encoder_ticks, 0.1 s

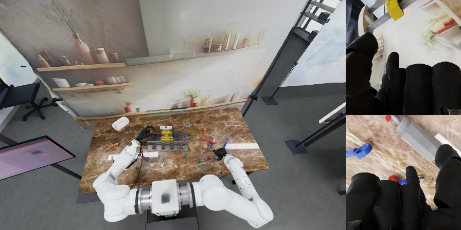R joints -131 -37 106 -98 -66 -18 0, 335 -453 50, 3 27 -96, -100 10 0, 39, tips 1 -116 211, 11 -169 196, -24 -127 100, -12 -128 91, 9 -120 81. L joints 58 -53 -36 -69 -23 -39 7, 527 86 249, -9 -96 25, 100 -10 -1, 28, tips -25 125 203, -13 155 194, -28 125 101, -16 123 93, 2 118 87. Camera -116 -40 1262, 62 -4 -79, -9 -100 -2
557,1628,3260,927,1300,1847,2048,39,1,-116,211,11,-169,196,-24,-127,100,-12,-128,91,9,-120,81,2712,1446,1643,1264,1786,1601,2123,28,-25,125,203,-13,155,194,-28,125,101,-16,123,93,2,118,87

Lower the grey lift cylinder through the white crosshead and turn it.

580,1623,3225,948,1285,1856,2037,42,1,-116,210,11,-169,196,-24,-127,100,-12,-128,91,9,-120,81,2712,1446,1643,1264,1786,1601,2123,30,-24,125,203,-13,155,194,-28,125,101,-16,123,93,2,118,87
